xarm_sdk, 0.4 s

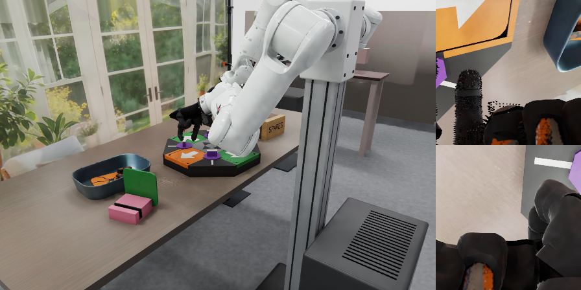R 527 -138 126, -17 16 -97, -97 -18 14, 0, tips 8 -150 185, 8 -140 173, 0 -131 118, 8 -123 102, 20 -127 101. L 476 84 98, 0 -1 -100, 85 53 -1, 27, tips -30 142 190, -14 167 184, -19 132 96, -3 134 89, 8 132 78. Camera -325 938 550, 56 -73 -38, -79 -61 0
right.set_servo_cartesian([526.8, -138.2, 126.2, 171.5, 10.8, -81.1])
right.set_gripper_position(0)
right.move_thumb(8.0, -150.1, 185.0)
right.move_index(8.4, -139.8, 172.8)
right.move_middle(0.3, -131.3, 118.4)
right.move_ring(8.3, -123.1, 102.3)
right.move_little(20.1, -126.9, 100.8)
left.set_servo_cartesian([476.2, 84.4, 98.2, -179.6, 0.3, 122.2])
left.set_gripper_position(253)
left.move_thumb(-29.8, 142.3, 189.6)
left.move_index(-14.0, 167.4, 183.8)
left.move_middle(-18.5, 132.3, 96.2)
left.move_ring(-3.4, 133.8, 88.9)
left.move_little(8.5, 131.9, 77.6)

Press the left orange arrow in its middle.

right.set_servo_cartesian([536.8, -87.1, 109.7, 174.0, 13.1, -72.7])
right.move_ring(8.4, -123.1, 102.4)
right.move_little(20.2, -126.9, 100.9)
left.set_servo_cartesian([454.4, 98.2, 75.0, -180.1, 0.0, 119.2])
left.set_gripper_position(276)
left.move_thumb(-29.1, 142.7, 189.5)
left.move_index(-13.5, 166.6, 183.4)
left.move_middle(-18.6, 132.3, 96.1)
